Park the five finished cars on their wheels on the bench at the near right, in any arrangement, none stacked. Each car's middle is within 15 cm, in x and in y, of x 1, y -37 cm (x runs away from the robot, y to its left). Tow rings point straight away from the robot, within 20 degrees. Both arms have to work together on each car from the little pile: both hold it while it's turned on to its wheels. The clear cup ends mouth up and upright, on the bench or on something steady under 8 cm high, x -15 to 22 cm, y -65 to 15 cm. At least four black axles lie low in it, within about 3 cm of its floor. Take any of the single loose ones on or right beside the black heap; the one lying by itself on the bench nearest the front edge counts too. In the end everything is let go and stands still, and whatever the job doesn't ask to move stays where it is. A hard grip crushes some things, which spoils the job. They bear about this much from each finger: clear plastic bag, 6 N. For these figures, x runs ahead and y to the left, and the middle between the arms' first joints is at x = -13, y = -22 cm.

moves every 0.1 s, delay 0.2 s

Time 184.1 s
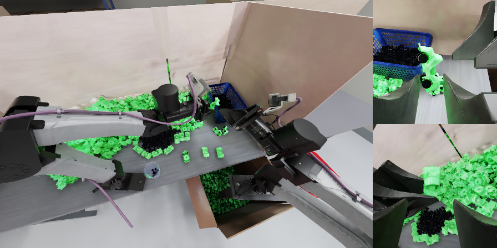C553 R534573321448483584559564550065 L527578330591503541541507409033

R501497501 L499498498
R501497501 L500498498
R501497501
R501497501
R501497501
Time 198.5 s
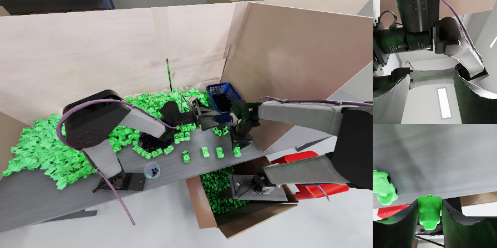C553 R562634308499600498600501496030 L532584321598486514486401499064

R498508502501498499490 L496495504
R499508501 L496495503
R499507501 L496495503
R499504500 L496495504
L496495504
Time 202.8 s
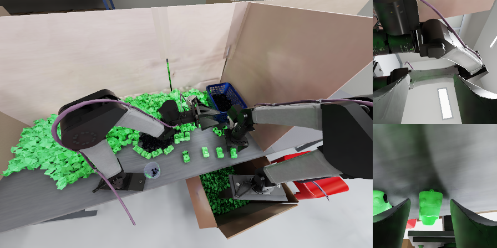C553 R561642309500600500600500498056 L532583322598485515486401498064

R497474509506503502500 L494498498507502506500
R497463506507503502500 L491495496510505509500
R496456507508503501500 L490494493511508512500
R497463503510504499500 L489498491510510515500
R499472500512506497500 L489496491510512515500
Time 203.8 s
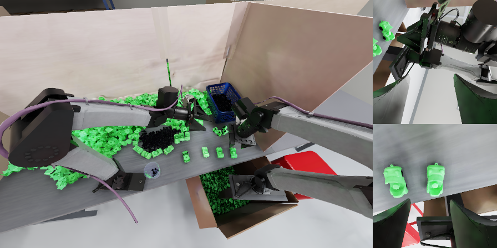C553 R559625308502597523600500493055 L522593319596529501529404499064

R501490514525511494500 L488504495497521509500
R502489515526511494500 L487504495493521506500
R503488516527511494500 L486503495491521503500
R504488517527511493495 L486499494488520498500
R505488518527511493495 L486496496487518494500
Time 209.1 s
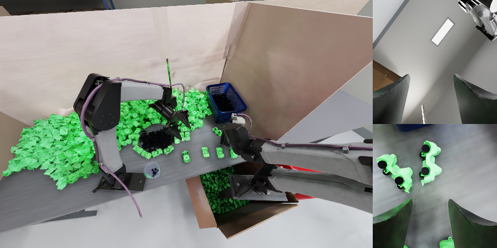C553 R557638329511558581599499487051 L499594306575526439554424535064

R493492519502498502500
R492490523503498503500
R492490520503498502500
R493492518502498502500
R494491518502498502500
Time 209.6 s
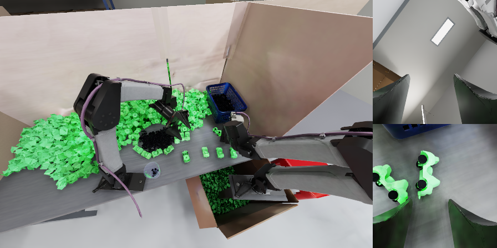C553 R558640333511559580599499487051 L499594306575526439554424535064

R494491520503499502500
R493491517503498502500
R494493514502499501500
R496495512
R497498512501500501500
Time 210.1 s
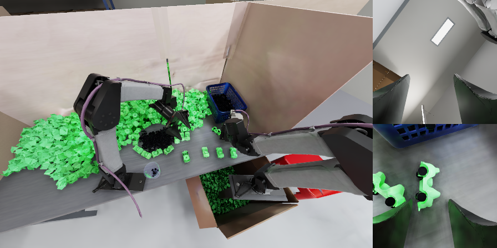C553 R558640337511559580599499487051 L499594306575526439554424535064

R498499510500500500500
R497499507
R497499505
R497499504
R497499504
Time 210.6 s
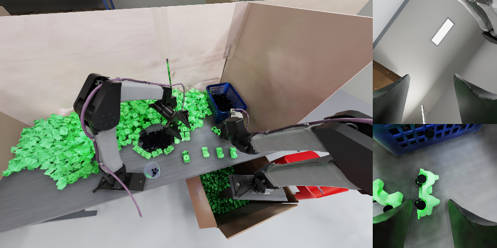C553 R559640339512558581599499486051 L499594306575526439554424535064

R496499504
R496499504
R497499503
R497499503
R497499503
R497499503
R497499502499499501495
R497499502499499501495
R497499502500499500490
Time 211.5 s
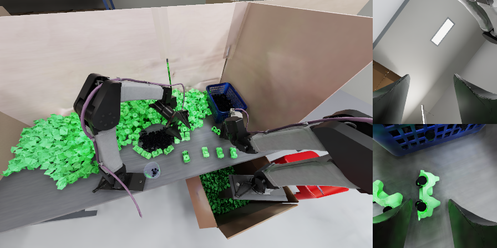C553 R559640339512558581599499486051 L499594306575526439554424535064

R497499502500499500490
R497499501500499500490
R497499501500500501490
R498499501500500501490
R498499501500500501490
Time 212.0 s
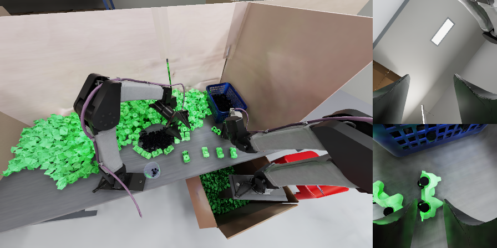C553 R559640339511558581599499487035 L499594306575526439554424535064

R498499501500500500495
R498499501500500501495
R498499501500500501495
R498499501500500501505
R495484505503500502500 L499505500
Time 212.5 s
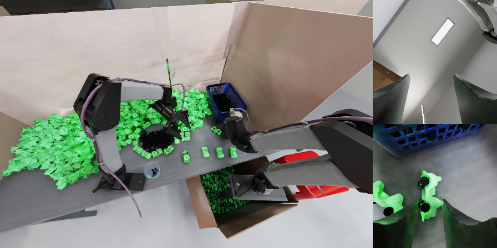C553 R559640340511558581599499487034 L499594306575526439554424535064

R493470510506500504500 L498510501
R491461513508500506500 L497513501
R488452515509498506500 L497511501
R488452510507497505500 L497508500
R486461498505490505500 L496506500
R482468489504484505500 L496505499
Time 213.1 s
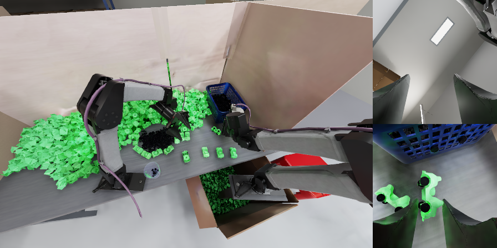C553 R558633340510558581599500488034 L499596307575526439555424535064

R477476485505478506500 L496505499
R473482484507475507500 L496505500
R472490481506473507500 L496505500
R472493479506473507500 L496505500
R471491479506473507500 L497505500
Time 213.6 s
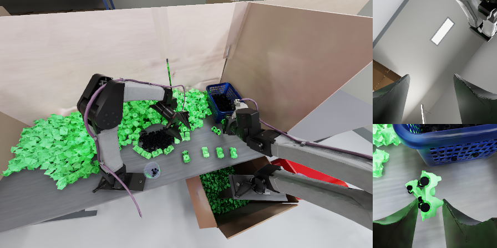C553 R550621335485551584599509512034 L499596307575526439555424535064

R471490479506473507500 L497505500
R471490478506472507500 L497505499
R472491477507472508500 L497505499
R472491476507472508500 L497505499
R472491475506472507500 L497505499
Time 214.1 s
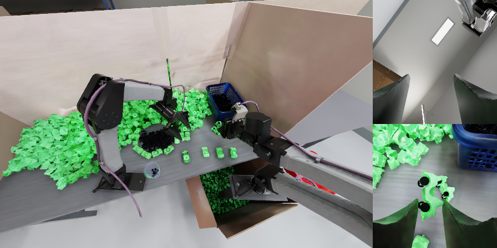C553 R542616329455541579589516542034 L499596307575526439555424535064

R472492474506472507500 L497505499
R473492474506472508500 L497505499
R474496472504472507500 L497504499
R474499471502472507500 L498503499
R475496471503472507500
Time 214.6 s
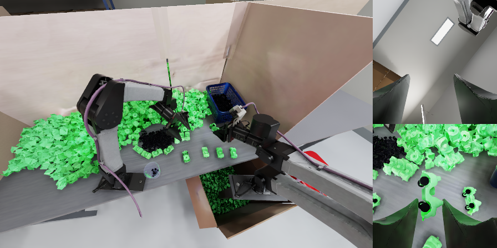C553 R534612323431530566572519567034 L498597307575525439555424535064

R476497471503473507500
R475495469504472507500
R475494468504471508500
R474491467503471508500
R474490467503471507500
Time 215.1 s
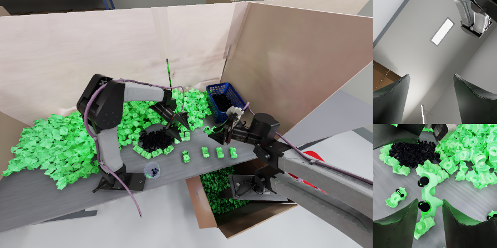C553 R524608316411518543546518587034 L498597307575525439554424535064

R475487468503471507500
R476483470504472508500
R478482474505474508500
R480481476505475508500
R482485478503477506500
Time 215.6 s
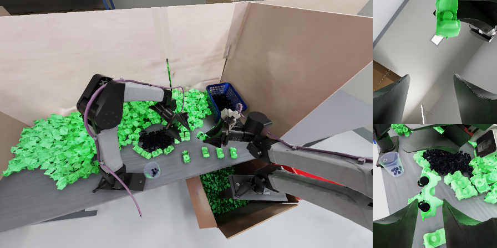C553 R516606309401509513514515598034 L498598307575525439554424535064

R485488479502480505500
R487488482502483505500
R491491486501488503500
R492492488500489502500
R492490489502489503500
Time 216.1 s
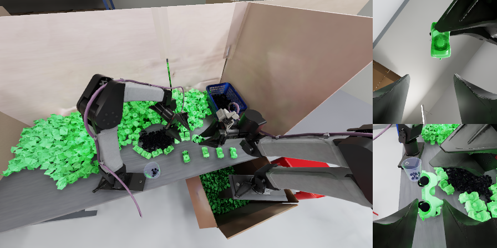C553 R510602303400501490490509599033 L498598306575526439555424535064

R490490490503489504500
R493492491501491502500
R493494490500492501500
R493492490501492502500
R494493492501493502500
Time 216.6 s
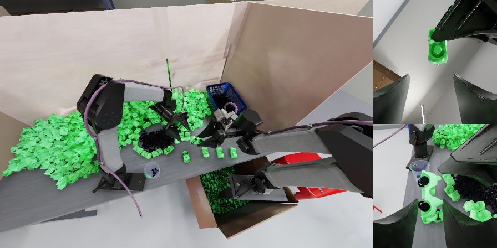C553 R508601301402498480480506598033 L498598306575526439555424535064

R496494494500495501500
R496494495499496501500
R496493496500497501500
R496495496
R497494496
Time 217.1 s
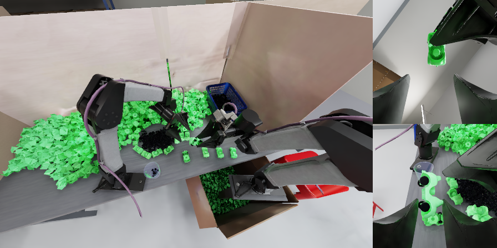C553 R507601300403497476476504597033 L498598306575526439555424535064

R497494496
R497494496
R497494496
R497494496
R497494497
R498495498
R499496499
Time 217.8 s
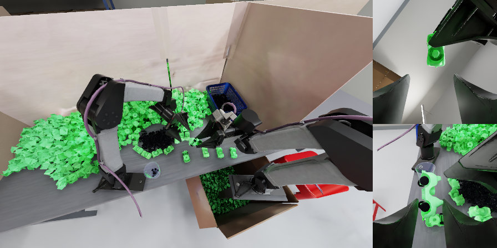C553 R507600299403497475474505597033 L498598306575526439555424535064

R499497499
R499497499
R500498500
hold
hold
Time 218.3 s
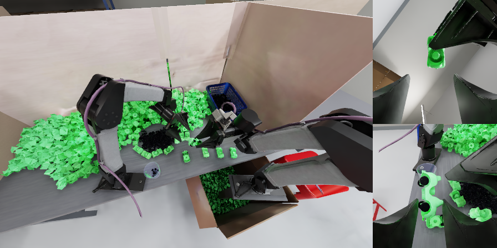C553 R507600299404496474474505596033 L498598306575526439555424535064

R500498500
R500498500
R500498500
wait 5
L506491488494499504500
L511482476489497509500
L514479471489496509500
L516479472489496508500
